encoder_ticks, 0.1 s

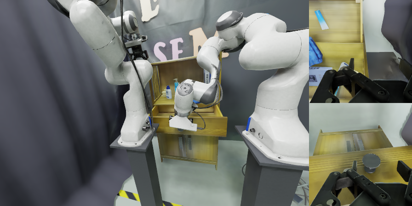R joints 2 60 62 -150 -122 107 160, 143 86 -56, 48 17 -86, -3 98 18, 79. L joints 2 -46 9 -147 5 109 6, 341 382 371, 14 0 -99, 0 100 0, 88. Camera -524 -5 348, 89 33 -30, 30 -94 -14
2076,2727,2756,339,664,3270,3866,79,2073,1525,2149,381,2100,3289,2122,88

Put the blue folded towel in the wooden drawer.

2052,2678,2837,299,751,3208,3737,88,2073,1525,2149,381,2100,3289,2122,88
